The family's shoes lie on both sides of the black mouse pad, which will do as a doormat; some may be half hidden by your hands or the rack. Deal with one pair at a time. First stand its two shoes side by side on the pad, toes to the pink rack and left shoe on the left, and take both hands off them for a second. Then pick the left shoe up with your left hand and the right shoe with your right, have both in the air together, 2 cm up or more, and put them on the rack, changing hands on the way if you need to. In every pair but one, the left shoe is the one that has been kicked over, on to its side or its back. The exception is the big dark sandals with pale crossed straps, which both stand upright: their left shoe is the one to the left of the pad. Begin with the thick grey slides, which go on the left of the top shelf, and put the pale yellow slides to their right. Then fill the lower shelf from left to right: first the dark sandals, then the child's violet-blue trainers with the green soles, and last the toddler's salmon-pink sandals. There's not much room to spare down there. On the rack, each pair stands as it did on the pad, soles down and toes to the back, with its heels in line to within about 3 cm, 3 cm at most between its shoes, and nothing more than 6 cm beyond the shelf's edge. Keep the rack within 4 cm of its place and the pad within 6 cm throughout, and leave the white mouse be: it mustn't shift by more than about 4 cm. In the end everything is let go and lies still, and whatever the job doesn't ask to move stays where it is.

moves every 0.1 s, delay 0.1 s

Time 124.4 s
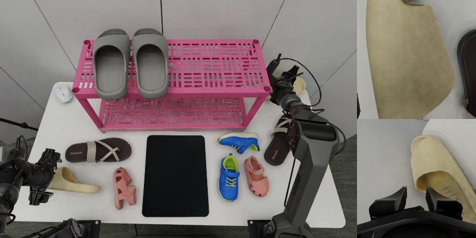C563 R613696401543557570464582456034 L397693294493598519512482598098

hold
hold
hold
R505506508 L500500499
R510512517
R513516521500499499500
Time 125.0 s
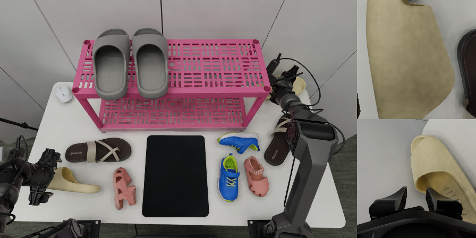C563 R614697402543556570463582457034 L396693294493598519512482598098

R514518521
R514515517
R512512515
R508509512
R507506510
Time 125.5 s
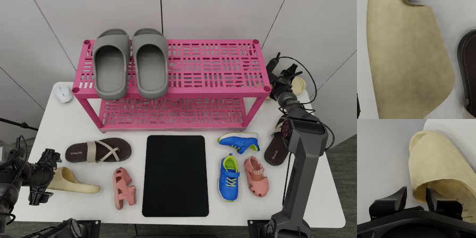C563 R618704410545556570464582456034 L396693293493598519512482598098

R505503506
R504501503
R503500501
R503500501
R503500501
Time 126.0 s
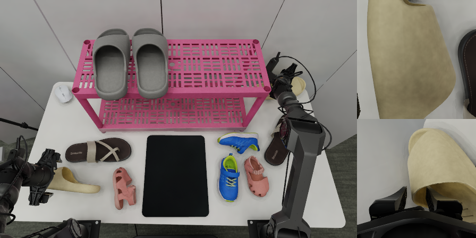C563 R619705412544557569464582456034 L397693293493598518512482598098

R502500501
R501500501500499500465 L499511503
R499500501500499500465 L498522505
R499500500500499500481 L497529508
R498503499500500501490 L496531510
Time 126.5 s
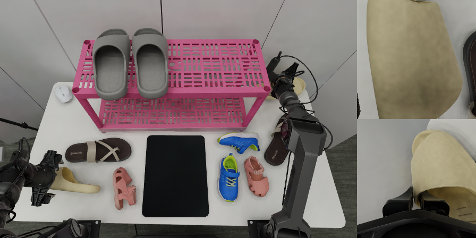C563 R620705412544556570465583456009 L397699293494598517511484598098

R498490498500500501492 L496526510
R498477498500500501492 L496522509
R497466489499498502492 L497516508
R496458481499497502492 L498513507
R498456480500496501492 L499510505
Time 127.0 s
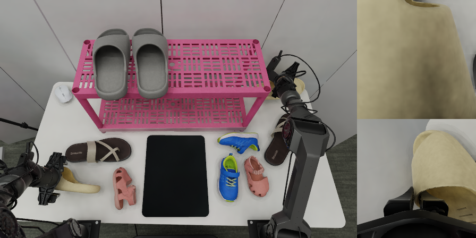C563 R618700409541560569463580453008 L396707295494598518510483598098

R498460474500495500493 L499506504
R496465469500494501493 L499504504
R495469464499493501493 L500502504
R496474475500495500493 L500502503
R495475474501495500493 L500502503
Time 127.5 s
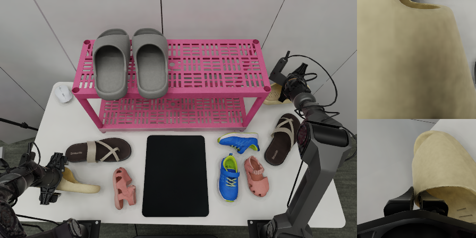C563 R617691397535563569464577448007 L395708296494598518511483598098

R493477469501494500493 L499501503
R492476463501493500493 L500501502
R495479474501494499493
R493480473502495499493
R491481469502494500493
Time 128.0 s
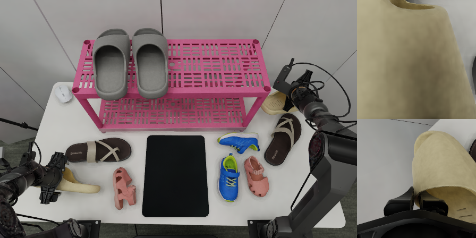C563 R614686384529565570466575444007 L395709296493598519511482598098

R489481463502494500493
R492482473502495499493
R491483473502494498493 L500500500500500500460
R488484470502494498493 L500500500500500500460
R486485464502493499493 L500500500500500500460
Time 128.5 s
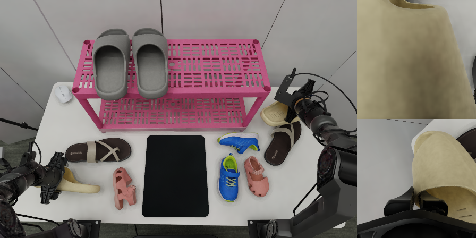C563 R610683370524566571469575441007 L395709296493598519512482598081

R489486474502495499493 L500501499499500500460
R487487474503495498493 L500501499499500500460
R484487471503494498493 L500500499500500500460
R480487465503494498493
R485489475503495498493
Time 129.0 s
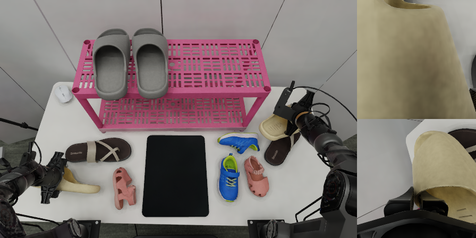C563 R604680356519566573473575440007 L395709297493598519511482598076

R483489476503495498493 L500492500
R477489474503494498493 L500484500
R472489470502494498493 L500477501
R477491478502495498493 L498478503
R476492479502494498493 L499473511504503502490
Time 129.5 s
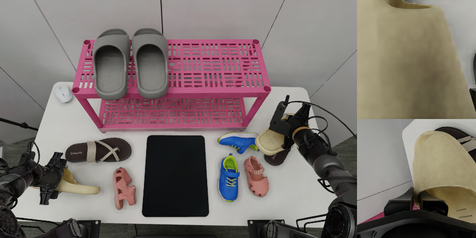C563 R595678343514564575479576439007 L396705295495598517511484598076

R474493476501494498493 L501468517507505502490
R469493472500493497493 L504463520509506502490
R478494479500495497493 L503470517508505502490
R477494479500494498493 L508473520509506501490
R472494478499493499493 L512474524511508501490
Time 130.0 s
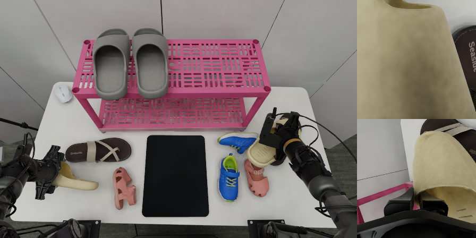C563 R585676335510563577486577438007 L398697299495597523516478596076

R467494474499491499493 L516472529513510501490
R476495480499492499493 L512476525511508501490
R474496481498490500493 L516475525512508500490
R468496481498487500493 L521473526514509501490
R462496478498485500493 L525470530516511501490
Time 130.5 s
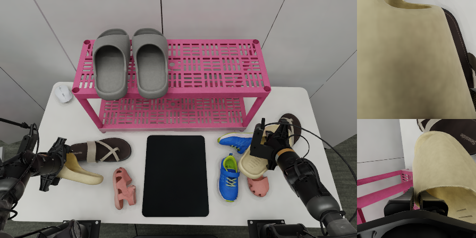C563 R573675327501564576493576436007 L405691306499594533527468591076

R473497484498489500493 L517475525513508501490
R474498486499489499493 L520475524514507501490
R469498487499487500493 L527474524516508501490
R464498486499484501493 L534472526518509500490
R475498490499489501493 L524478519514505500490
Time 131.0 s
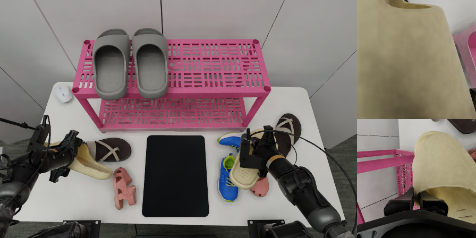C563 R560675321487566574504574433007 L415685314504589546540456580076

R473499492500488501493 L526481516513505499490
R467501492500486501493 L531482515515506498490
R461502492501484501493 L537480517517509498490
R457504494501483501493 L538480516518509498490
R456506495502484502493 L538479515518508497490
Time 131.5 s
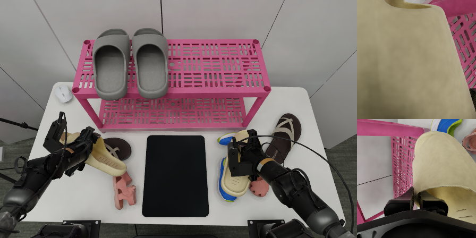C563 R547675317472567569515574435007 L429681318512581558547444568076

R455507496502484502493 L538479515518508496490
R468504498502488502493 L525481512514506498490
R468506498503489502493 L524481511514506498490
R465510498504488502493 L527482511514507497490
R459513497505487503493 L533481511516509496490
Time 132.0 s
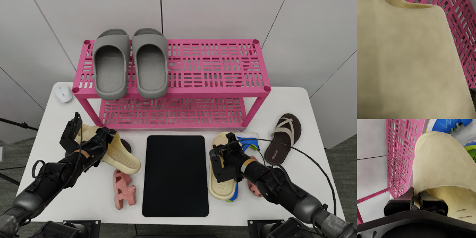C563 R532680316459566563526574438007 L442678321522570568551433553076

R468509497504490502493 L525483510513507497490
R469512497504491502493 L524483509513507497490
R467517497505491502493 L526482509514507496490
R466520497506491502493 L529482509514508495490
R473515498505493502493 L524482509513507496490
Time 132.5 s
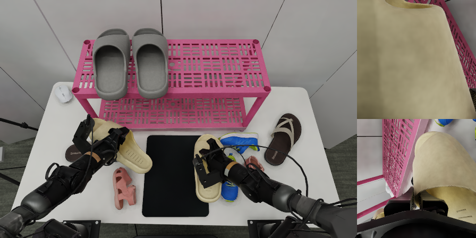C563 R518687314449563559532577445007 L453675323532559574554424538076

R477511499505495502493 L521483507511507496490
R481510498504496502493 L518484506510506497490
R483509498504496502493 L516485506509505497490
R486507499504496502493 L514485505509504497490
R488506499503497502493 L512486505508504497490
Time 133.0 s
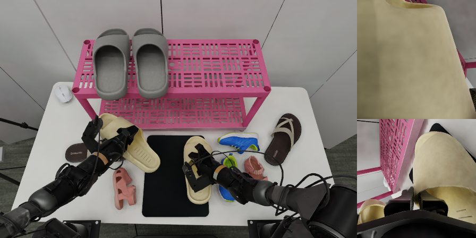C563 R511693314445560558534580450007 L460672324540551576553420526076

R489505498503497501493 L510486505507503497490
R490504498502497501493 L510486505507503497490
R490503498502497501493 L510486504507503498490
R490503499503497502493 L509486504507503498490
R490501499503498502493 L508487504506503498490
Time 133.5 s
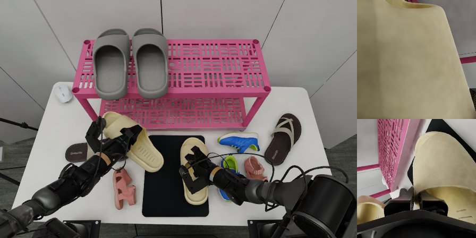C563 R508697313443559557536580452007 L464671325544548576553418521076

R492498500502498502493 L506488504505502498490
R494497500 L505489504505501498490
R495497500 L504488504505501498490
R496497500 L503488504505501499490
R496496501 L502489504504500498490
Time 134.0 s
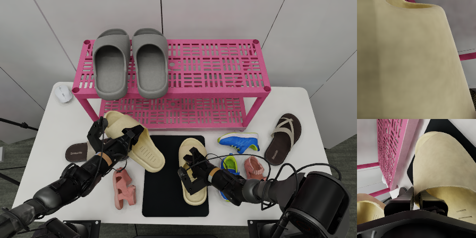C563 R507698313442558557536581453007 L465671325545547576553417519076

R496496500 L502489504504500498490
R496497500 L502490504504500499490
R497498500 L502491503503500499490
R498498500 L501493502
L501494502
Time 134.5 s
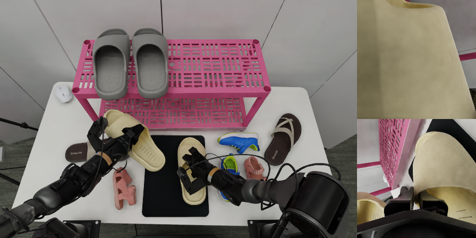C563 R506697313441557557535582454007 L465670325545545577553417517076

L501495502
L501496501
L500497500
hold
hold
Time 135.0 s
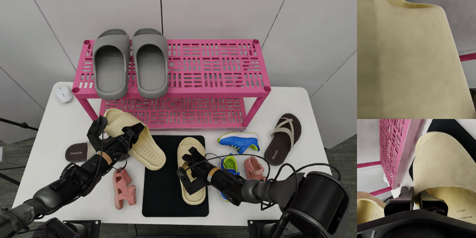C563 R506697313441557557535582455007 L465669325546543578552416516076

hold
hold
R501503501504501500493
R501507501508501500493
R502511502510501499493
R505514502509501499493
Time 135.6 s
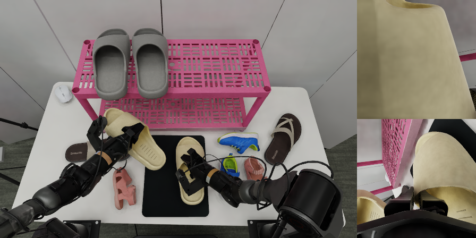C563 R504698313440554559535584459007 L465668325546543578552416516076

R505515501506501499493
R505516500504501499493
R505515500502501499493
R506514500
R506509499
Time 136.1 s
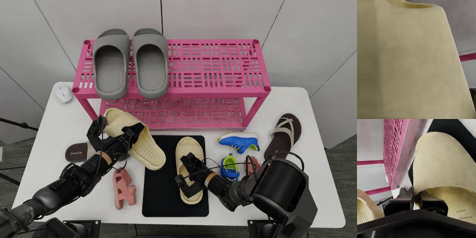C563 R504703314440549563535587465007 L465668325546543578552416516075

R506507499
R507506498
R507506498
R507506498
R507506498
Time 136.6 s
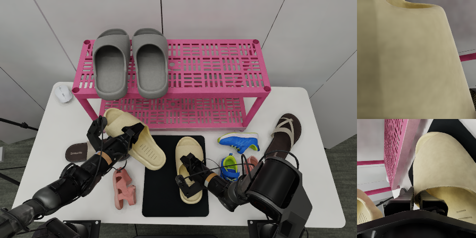C563 R504704314440548564534588466007 L465668325546543578552416516075

R506506498499501498529
R505505498499501498529
R504504499499501498520
hold
hold
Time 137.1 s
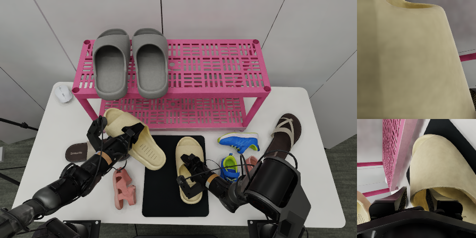C563 R506705314441549564535587465035 L465668325546543578552416516075

hold
hold
hold
hold
R507494492
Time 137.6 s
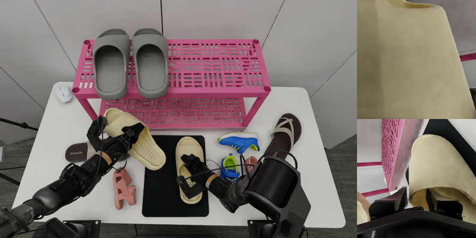C563 R506705313442550564536586465035 L465669325546543578552416516075

R515488484
R520481476497502502500
R522479471495503504500
R515484479495503505500
R504490489490506508500
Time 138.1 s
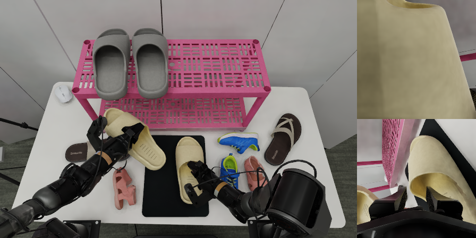C563 R512700305442552563535586462035 L465669325546543578552416516075

R495493496485509510500
R490493500481511511509
R487492505480511512509
R487490507480512512512
R488488509480512512509
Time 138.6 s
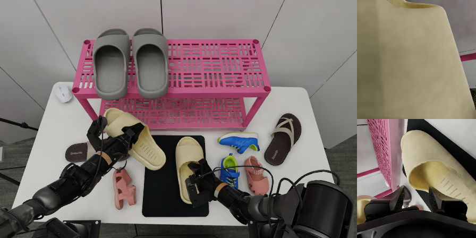C563 R511699303443559558520578440045 L465669325546543578552416516075

R489486509480512511513
R490484509480512511509
R491482507481512510513
R492481507481513510509
R494478505481514509513
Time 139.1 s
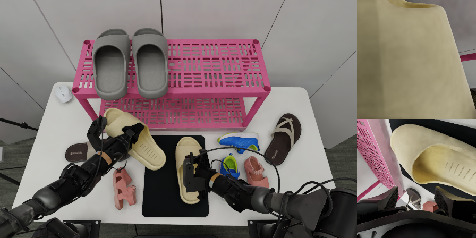C563 R507695305445567550497558419067 L465669325546543578552416516076

R496477504481514509509
R498475503481514508513
R500473502481516508510
R502471500482515507513
R503469499482516507509
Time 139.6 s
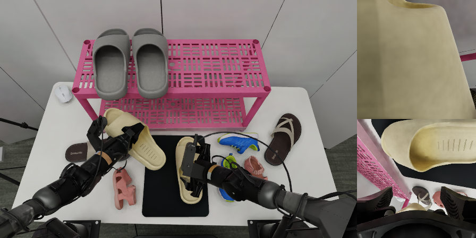C563 R506687304447574541475533409089 L465669325546543578552416516076

R505467497482516507508
R506466496482516506500
R507464495482517506500 L509499498501503498490
R508463494482517505500 L518498496502505496490
R509462492482518505500 L530496494503508493490
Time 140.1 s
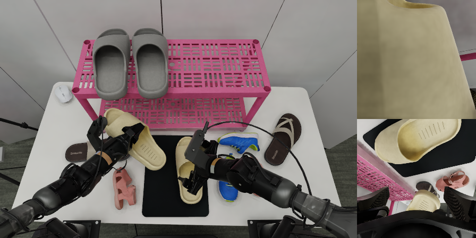C563 R507675301449580531454506411099 L466668325547543577551415516076

R510461491482518504500 L537496492504510492490
R508465491484516503500 L539496491503511491490
R507471493486514503500 L536496491503510491490
R506477495489512502500 L532495492503509492490
R505482498493509502500 L524495494503507494490
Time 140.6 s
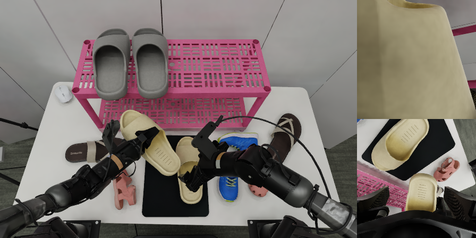C563 R510663297453585522436484425099 L479667322560534572542410508076

R500490500495507502500 L520495495503506495490
R497496503497506502500 L518496496502505495490
R494499504498505502500 L517497496502505496490
R493500504498504502500 L515497497502504496490
R493501505498504502500 L513498497502504497490
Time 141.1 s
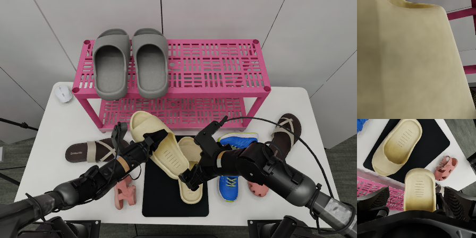C563 R510662296454587519430478431099 L486666320567529568537407503076

R492500505499504502500 L512498497502504497490
R491500505499504502500 L512498497502504497490
R491500505499503503500 L513498497502504497490
R493498506500502502500 L510498498501503498490
R494496506501502502500 L507498499
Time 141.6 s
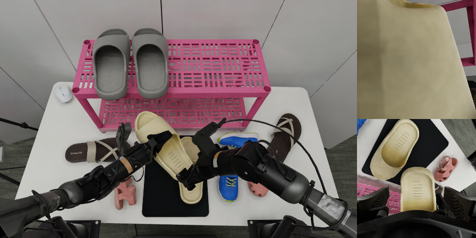C563 R509665296455588517428475435099 L490665318571526566533406501076

R495496506502501502500 L504499499
R496495505502501502500 L504500499
R496495506502501502500 L503500499
R496495506502501502500 L503500499
R496496505 L503500500
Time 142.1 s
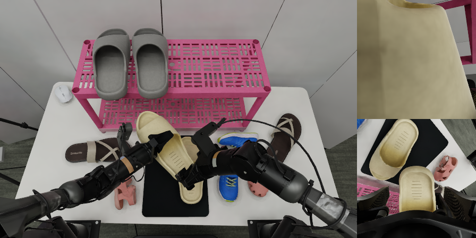C563 R508664296455587517428475435099 L491665318571525566533406500076

R498497503 L502500500
R499499502
hold
hold
hold
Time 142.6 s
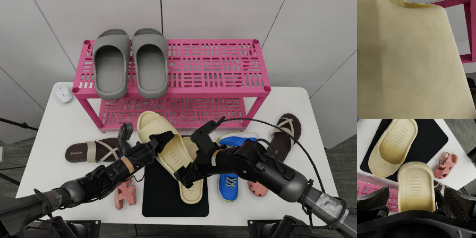C563 R508664297453587519428475436099 L491665318572525565533406500076

hold
R495509504499499502500
R490519507499497504500
R486527508500497504500
R486531507500498503500
R488527506
R490523504
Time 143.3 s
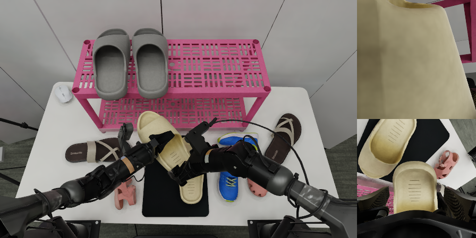C563 R502672300449584518430472434099 L491665318572525565533406500076

R492518502
R494515500
R497511498
R500507497
R501505496
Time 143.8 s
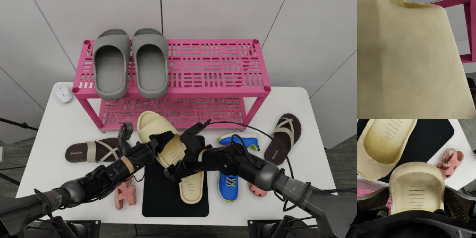C563 R499677302448584518430471434099 L491665318572525565533406500076

R502505496
R502505496499498499460
R502505496499499499460
R502504497499499499460
R502503497499499499460
